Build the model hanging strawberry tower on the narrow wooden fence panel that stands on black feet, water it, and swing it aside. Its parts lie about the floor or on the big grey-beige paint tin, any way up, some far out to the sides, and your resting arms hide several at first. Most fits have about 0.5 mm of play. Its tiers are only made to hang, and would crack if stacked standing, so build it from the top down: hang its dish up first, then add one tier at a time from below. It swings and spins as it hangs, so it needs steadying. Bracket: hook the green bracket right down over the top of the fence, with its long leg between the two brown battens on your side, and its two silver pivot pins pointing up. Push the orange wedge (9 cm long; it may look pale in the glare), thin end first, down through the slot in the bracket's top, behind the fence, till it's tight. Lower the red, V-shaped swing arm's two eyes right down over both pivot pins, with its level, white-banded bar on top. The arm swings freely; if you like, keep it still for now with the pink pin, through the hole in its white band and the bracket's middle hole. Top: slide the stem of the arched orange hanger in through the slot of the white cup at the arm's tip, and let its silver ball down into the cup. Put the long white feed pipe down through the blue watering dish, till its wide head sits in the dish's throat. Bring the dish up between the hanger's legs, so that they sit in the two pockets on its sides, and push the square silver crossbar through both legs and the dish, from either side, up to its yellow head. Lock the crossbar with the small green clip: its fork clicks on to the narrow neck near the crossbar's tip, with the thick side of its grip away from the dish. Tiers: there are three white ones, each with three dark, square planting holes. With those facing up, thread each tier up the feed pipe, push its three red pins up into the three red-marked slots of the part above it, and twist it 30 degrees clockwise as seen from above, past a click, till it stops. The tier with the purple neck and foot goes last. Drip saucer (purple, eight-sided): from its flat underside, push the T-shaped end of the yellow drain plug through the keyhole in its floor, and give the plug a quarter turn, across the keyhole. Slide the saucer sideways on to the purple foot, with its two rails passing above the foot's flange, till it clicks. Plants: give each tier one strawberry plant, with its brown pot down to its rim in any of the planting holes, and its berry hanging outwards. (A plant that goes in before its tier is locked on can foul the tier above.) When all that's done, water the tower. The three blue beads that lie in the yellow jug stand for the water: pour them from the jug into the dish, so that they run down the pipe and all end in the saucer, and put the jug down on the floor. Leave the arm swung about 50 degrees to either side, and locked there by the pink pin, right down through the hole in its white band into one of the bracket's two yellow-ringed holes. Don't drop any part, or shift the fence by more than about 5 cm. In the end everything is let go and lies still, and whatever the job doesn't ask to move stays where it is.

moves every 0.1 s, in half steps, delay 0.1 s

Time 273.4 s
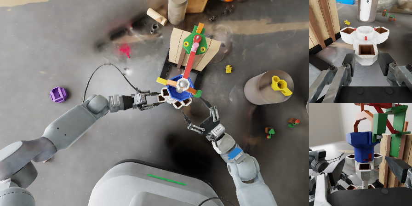C586 R524668261437499578578500563083e586627123 L500714269593534514518493402040e395622208

L516490514511504501490e507508496
L517488516509502502490
Re486504495 L514490515509502502490
Re484504494 L509490512
L504494507
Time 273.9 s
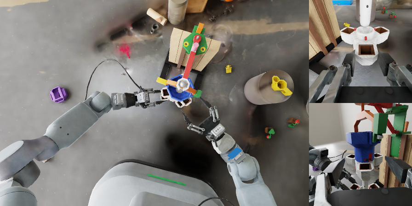C586 R524668260437499578578500563083e585628123 L503713271593536513514501401040e396623208

L503496503
L503496503
L503496503
L503496503
L502496501
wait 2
